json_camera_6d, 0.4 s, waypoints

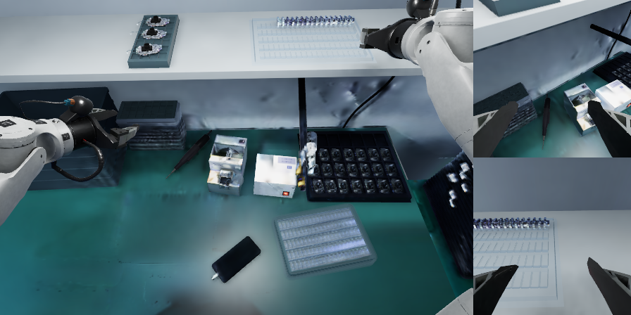R 340 -288 656, 0 -45 89, 100 -1 -1, 81. L -280 -93 694, 43 -31 85, 85 47 -25, 81. Camera 995, -2 -58 -82
{"right": {"position": [0.340, -0.288, 0.656], "rotation": [-0.014, -0.893, -0.450, 1.000, -0.012, -0.008], "gripper": 0.081}, "left": {"position": [-0.280, -0.093, 0.694], "rotation": [0.321, -0.824, -0.467, 0.845, 0.472, -0.251], "gripper": 0.081}}

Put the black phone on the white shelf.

{"right": {"position": [0.340, -0.288, 0.655], "rotation": [-0.014, -0.893, -0.449, 1.000, -0.013, -0.005], "gripper": 0.082}, "left": {"position": [-0.183, 0.043, 0.688], "rotation": [0.406, -0.719, -0.564, 0.533, 0.687, -0.494], "gripper": 0.082}}
